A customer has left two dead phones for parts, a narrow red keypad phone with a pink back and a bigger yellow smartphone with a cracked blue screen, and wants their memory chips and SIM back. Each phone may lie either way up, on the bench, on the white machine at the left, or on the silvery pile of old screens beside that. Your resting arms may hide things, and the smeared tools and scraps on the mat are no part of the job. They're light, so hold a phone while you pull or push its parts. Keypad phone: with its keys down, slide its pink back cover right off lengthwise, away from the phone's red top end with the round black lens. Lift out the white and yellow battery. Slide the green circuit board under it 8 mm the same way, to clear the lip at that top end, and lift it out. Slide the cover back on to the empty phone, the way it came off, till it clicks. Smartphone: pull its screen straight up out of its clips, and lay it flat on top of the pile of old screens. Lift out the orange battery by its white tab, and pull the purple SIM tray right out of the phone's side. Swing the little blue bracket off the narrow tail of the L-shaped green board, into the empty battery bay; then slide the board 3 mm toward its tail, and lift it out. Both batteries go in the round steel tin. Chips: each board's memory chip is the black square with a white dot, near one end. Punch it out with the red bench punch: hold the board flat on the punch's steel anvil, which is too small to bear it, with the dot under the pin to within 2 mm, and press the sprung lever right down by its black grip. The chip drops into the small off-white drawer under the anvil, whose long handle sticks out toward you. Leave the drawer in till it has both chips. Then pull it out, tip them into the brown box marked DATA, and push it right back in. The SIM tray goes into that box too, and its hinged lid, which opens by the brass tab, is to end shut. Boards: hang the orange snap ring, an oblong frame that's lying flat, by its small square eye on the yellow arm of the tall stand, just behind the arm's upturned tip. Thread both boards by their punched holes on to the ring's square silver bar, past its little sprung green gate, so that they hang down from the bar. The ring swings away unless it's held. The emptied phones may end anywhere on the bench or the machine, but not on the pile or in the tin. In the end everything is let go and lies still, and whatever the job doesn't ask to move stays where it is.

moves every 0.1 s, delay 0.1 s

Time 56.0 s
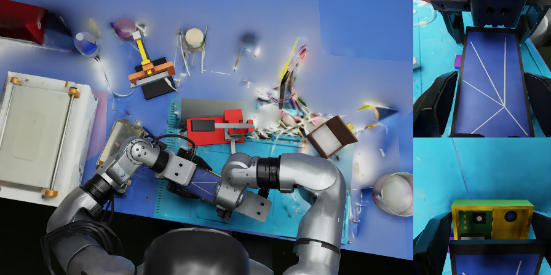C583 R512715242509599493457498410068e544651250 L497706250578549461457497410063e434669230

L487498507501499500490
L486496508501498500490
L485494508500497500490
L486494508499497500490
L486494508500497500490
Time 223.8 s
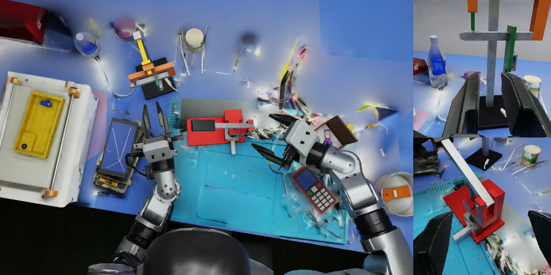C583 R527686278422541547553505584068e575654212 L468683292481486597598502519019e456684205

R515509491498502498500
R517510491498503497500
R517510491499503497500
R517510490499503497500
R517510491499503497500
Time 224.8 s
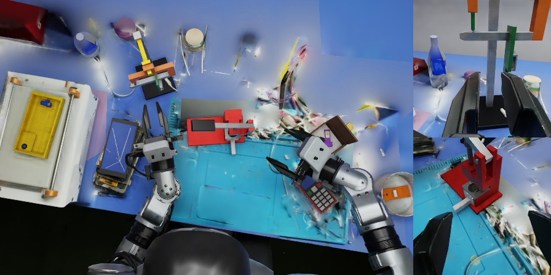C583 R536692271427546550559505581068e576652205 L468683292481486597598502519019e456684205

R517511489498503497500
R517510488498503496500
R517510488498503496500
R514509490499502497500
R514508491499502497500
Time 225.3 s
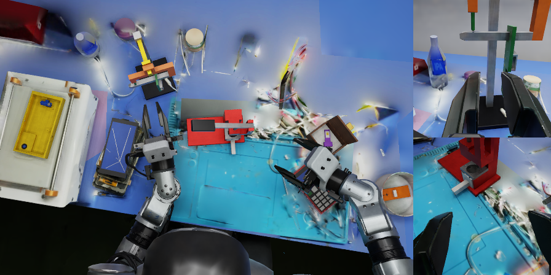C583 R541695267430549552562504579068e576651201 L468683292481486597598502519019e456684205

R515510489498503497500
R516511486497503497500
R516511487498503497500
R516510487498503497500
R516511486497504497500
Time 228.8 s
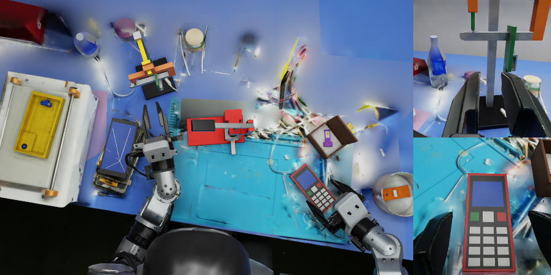C583 R563707246450559563578498563068e573648185 L468683292481486597598502519019e456684205

R506505488496501499500
R504504489496501499500
R503504491497500499500
R503504491497501499500
R503504491497500499500
R503504490497500499500
R503504490496500499500
R504504491496501499500
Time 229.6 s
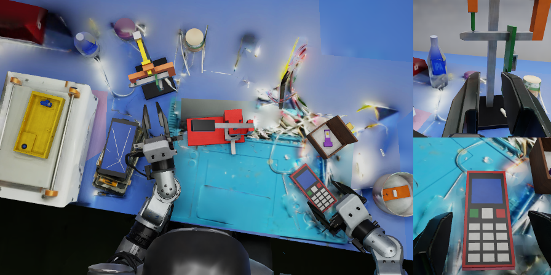C583 R563707246451559564578498562068e572648185 L468683292481486597598502519019e456684205

R504505490496501499500
R504505490497501499500
R504505490497501499500
R504504490497501499500
R504505491496501499500
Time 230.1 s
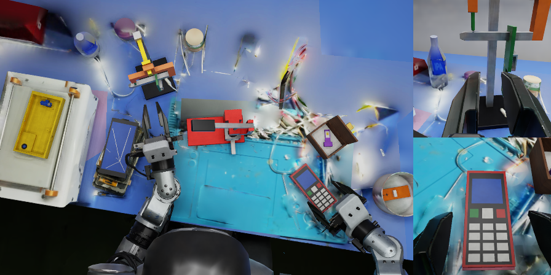C583 R563707246451559564578498562068e572648185 L468683292481486597598502519019e456684205

R503504491496501499500
R503505491496501499500
R503504491497500499500
R504505490497500499500
R504504490497501499500
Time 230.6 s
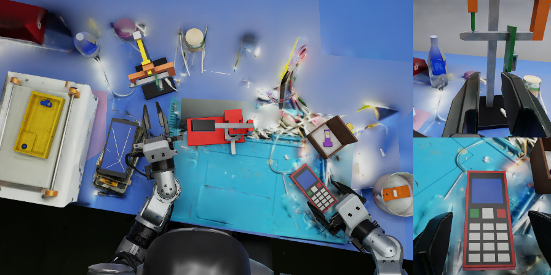C583 R563707246451560564578498562068e573648185 L468683292481486597598502519019e456684205

R503504491497501500500
R503504491496501500500
R503504491496500499500
R503505490496501499500
R503504491497501500500
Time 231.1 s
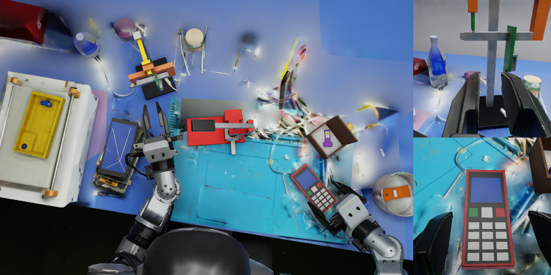C583 R563707246451560563578498562068e573648185 L468683292481486597598502519019e456684205

R503504490497501500500
R503505490497501499500
R503504491497501499500
R503505490496500499500
R503504490496500500500
R503505490496501500500
R504505490496501499500
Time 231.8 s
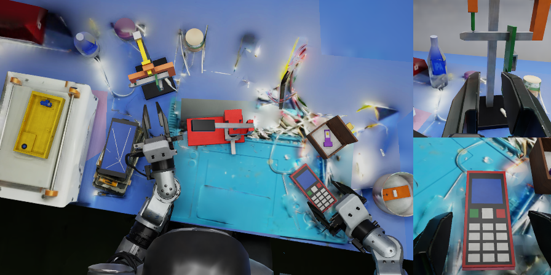C583 R563707245451560563578498562068e573648185 L468683292481486597598502519019e456684205

R504505491497501499500
R504505491497501499500
R504505491497501499500 L497498499501500502500e498500499
R503504491496501499500 L490494498503498507500e493499499
R503504491496501499500 L480486496507496515500e485497498
R503504490496500499500 L472475493512495524500e477495498
R504505490497501499500 L468466489516495531500e471492496
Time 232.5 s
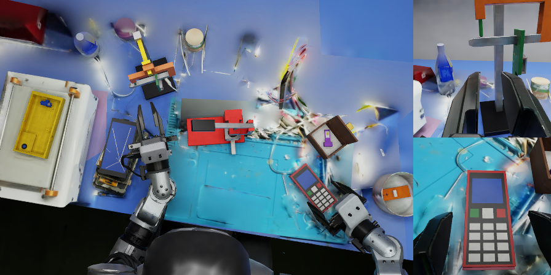C583 R563707246451560563578498562068e573648185 L462680291482477596596515522019e451683205

R504505490497501499500 L470457486520495537500e466488496
R504505491497501499500 L477450482523497541500e463484497
R504505490496501499500 L487446479525501545500e461479497
R504504490496501500500 L500447475526505547500e460474498
R504504491497500500500 L511452472527510549500e462470500
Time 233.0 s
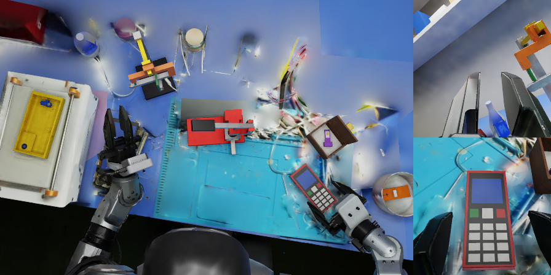C583 R563707246451560564578498562068e572648185 L454660283507442581573559535019e435675204

R504505490497500499500 L521462469526514549500e464466502
R504504491497501499500 L527474467524517548500e468464503
R503504490496501499500 L529485467521520546500e473463505
R503505490496501500500 L527495468518521543500e478463506
R503505491496501499500 L523502470514521539500e482465507
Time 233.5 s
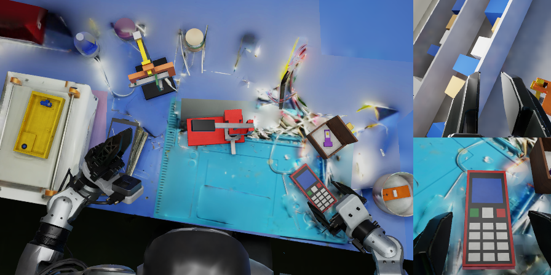C583 R563707245451560563578498563068e572648185 L466650269569446548532583546019e422661206

R504505491497501499500 L517507473511519534500e487468507
R503505490497501499500 L512509478509516528500e491473506
R503504490497501499500 L506508485507512521500e494479506
R503504490496501499500 L502504491505508514500e496487504
R503504490496500500500 L499501497503503507500e498493502
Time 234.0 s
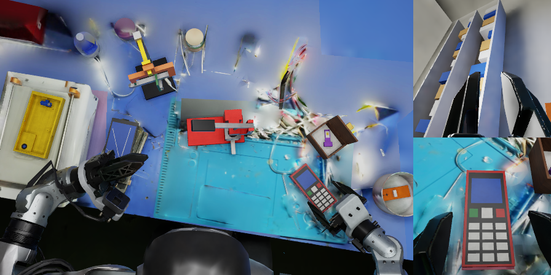C583 R563707245451559564578498562068e572648185 L472655258594474523511586551019e417650208

R504505491496500499500 L498498501502500503500
R504505491497501499500 L498497503
R504505491497501499500 L497497503
R503504491497501499500 L497497503
R503504490496501499500 L497496503
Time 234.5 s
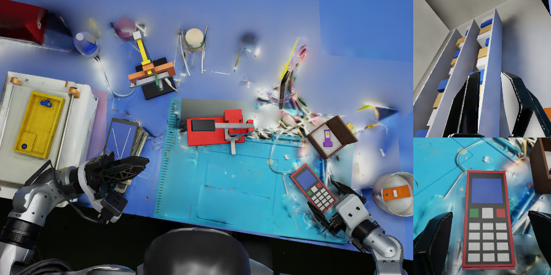C583 R563707246451560564578498562068e573648185 L473655258595476521510586550019e417649209

R503504491496501500500 L497496504
R503505491496500499500 L497496504
R504505491497501499500 L497496504
R504505490497501499500 L497497504
R504505490497501499500 L497497504
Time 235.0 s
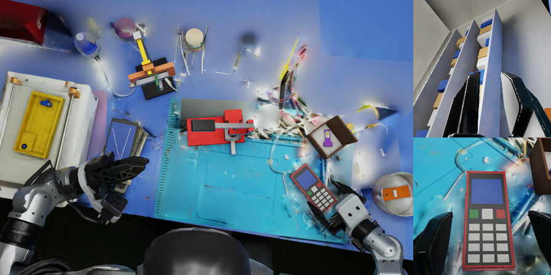C583 R563707246451560564578498562068e573648185 L473655258595476521510586551019e417649208

R504505490496501500500 L497497504
R504505490496501500500 L497497504
R504505490496501499500 L497497504
R503504491497501499500 L497497504
R503504491497501499500 L497497503
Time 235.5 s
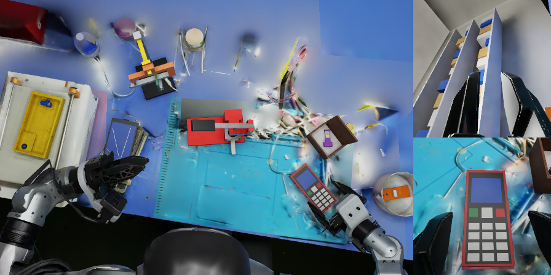C583 R563707245451560564578498562068e573648185 L472655258595476522510585551019e417648209

R503504491496500500500 L499498501
R503505490496500500500 L499499501
R504505490496501499500
R504505490496501499500
R503504490497501499500
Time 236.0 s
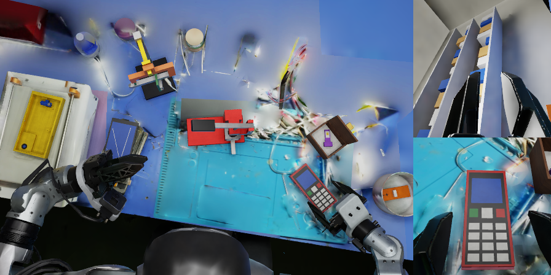C583 R563707245451560563578498563068e573648185 L472654258595476522509585552019e417648209

R503504491497501499500
R503504491497501499500
R503504491497500500500
R503504490496500500500
R503505490496501499500
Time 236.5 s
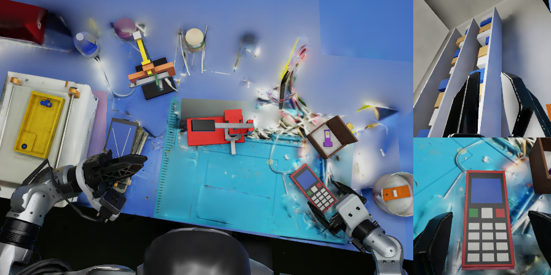C583 R563707246451559563578498563068e573648185 L472654259595476522509585552019e417649209

R503505490496501499500
R503504491497501499500 L500510500500500500540
R504504491497501499500 L500518500500500500540
R504504491497501499500 L500524499499500500538
R504505491496501499500 L501518498499501501519
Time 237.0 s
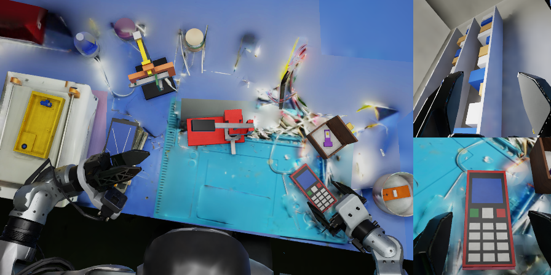C583 R563707245451560563578498562068e573648185 L472658259594475522510584553062e417651209

R504504491497501499500 L501515498499501501507
R503504490497501499500 L501514499
R503504490497501500500 L501514499
R503504491497500500500 L501513499
R503504491497500500500 L501512498
